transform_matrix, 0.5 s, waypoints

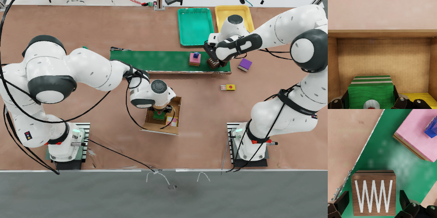R 448 -358 93, 0 1 -100, 87 49 0, 87. L 132 -5 35, 0 -1 -100, -14 -99 1, 67. Camera -224 -12 1124, 33 -2 -95, -1 -100 1
right matrix: -0.490 0.872 -0.005 0.448 0.872 0.490 0.006 -0.358 0.008 -0.001 -1.000 0.093; gripper: 0.087
left matrix: 0.990 -0.144 0.002 0.132 -0.144 -0.990 -0.006 -0.005 0.003 0.006 -1.000 0.035; gripper: 0.067

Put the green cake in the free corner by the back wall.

left matrix: 0.990 -0.143 -0.002 0.132 -0.143 -0.990 -0.005 -0.011 -0.002 0.005 -1.000 0.029; gripper: 0.052
